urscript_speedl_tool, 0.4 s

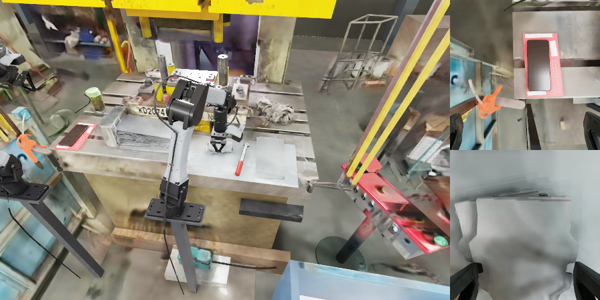R -15 728 807, -1 100 -1, -15 -1 -99, 77. L -793 470 843, 7 90 42, 99 -1 -15, 98. Camera 770, 1 69 73, 100 -1 0

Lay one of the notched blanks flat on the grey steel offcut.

speedl(in_tool([0.209, 0.098, -0.060, -0.04, -0.01, -0.02]), a=5) # right
rq_move(100) # right
speedl(in_tool([0.000, 0.000, 0.000, 0.00, 0.00, 0.00]), a=5) # left
rq_move(0) # left
